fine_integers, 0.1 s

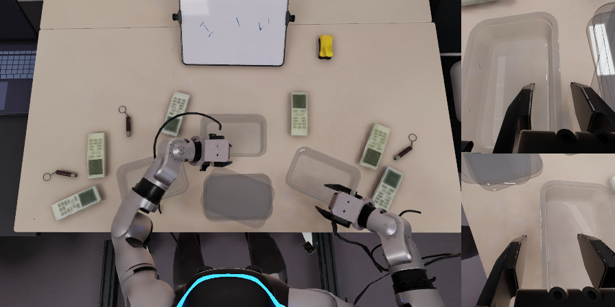R 203 -222 65, 41 59 -69, 89 -42 17, 49. L 322 3 36, 8 -71 -70, -99 5 -16, 36. Camera 153 -13 846, 21 1 -98, -2 -100 -2
20263,-22239,6508,-21911,-15036,-10618,4907,32202,301,3588,16945,-18993,8718,3638

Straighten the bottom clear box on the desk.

20259,-22240,6503,-21909,-15054,-10612,4982,32026,388,2517,17008,-18931,8650,3558
